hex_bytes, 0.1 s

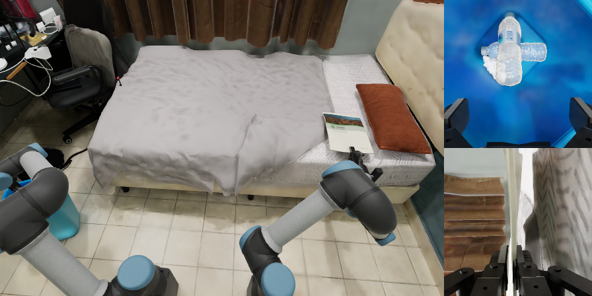R 640 942 779, 7 -1 100, -1 100 1, 6. L -955 1052 600, 0 100 0, 90 0 -44, 85. Camera 1475, 0 76 65, 100 0 0

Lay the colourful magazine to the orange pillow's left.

7FC828801800800800FFE800800800800800800016
